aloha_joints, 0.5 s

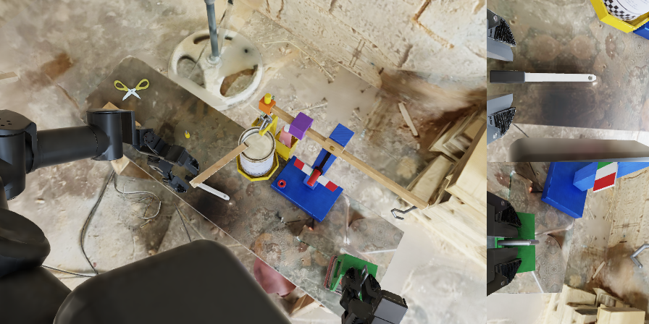R joints 4 -62 51 -118 -57 4 -36, 336 -208 142, 71 19 -68, 25 -97 -2, 12. L joints 162 122 123 -66 10 -12 -42, 303 338 25, 9 -49 -87, -99 -17 0, 42. Camera 148 18 995, 29 21 -93, 58 -81 0
[2.835, 2.134, 2.144, -1.153, 0.171, -0.203, -0.728, 0.51, 0.075, -1.083, 0.898, -2.055, -0.986, 0.067, -0.624, 0.15]

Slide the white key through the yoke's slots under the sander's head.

[2.783, 2.173, 2.067, -0.986, 0.231, -0.363, -0.737, 0.51, 0.075, -1.083, 0.898, -2.055, -0.986, 0.067, -0.624, 0.00]
